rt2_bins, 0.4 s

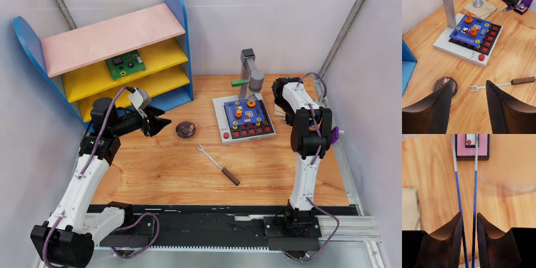R 404 -389 89, -9 -73 -68, -98 18 -6, 19. L 284 144 318, 57 -80 -18, -82 -58 1, 42. Camera -180 -12 966, 52 4 -85, 2 -100 -4

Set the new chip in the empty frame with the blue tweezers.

0 127 128 126 128 129 128 209 128 128 128 128 128 128 136
